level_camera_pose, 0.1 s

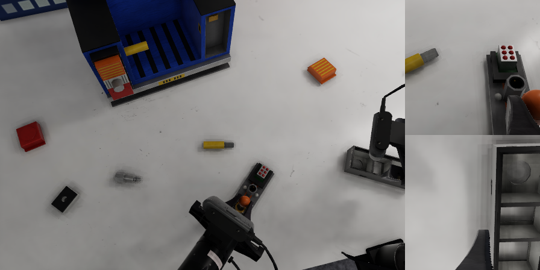R 374 610 190, 0 100 0, 30 0 95, 71. L 77 621 103, 51 48 71, 81 0 -58, 20. Camera 683, 0 93 37, 100 0 0
R593653298500600500530500595071 L519655276551548571581500442020

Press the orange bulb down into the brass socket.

L519657275550549571582500442007
